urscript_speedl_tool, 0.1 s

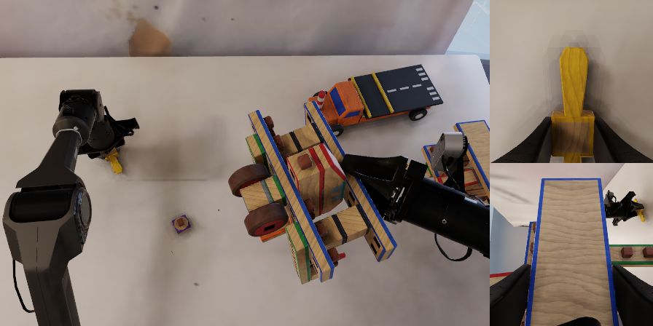R 140 496 253, -88 10 47, 14 99 5, 63. L -316 826 487, -9 98 16, 87 0 49, 31. Camera 845, 0 88 48, 100 0 0

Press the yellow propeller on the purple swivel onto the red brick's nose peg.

speedl(in_tool([0.000, 0.000, 0.000, 0.00, 0.00, 0.00]), a=5) # right
rq_move(197) # right
speedl(in_tool([-0.137, 0.044, -0.158, 0.00, 0.00, 0.00]), a=5) # left
rq_move(255) # left
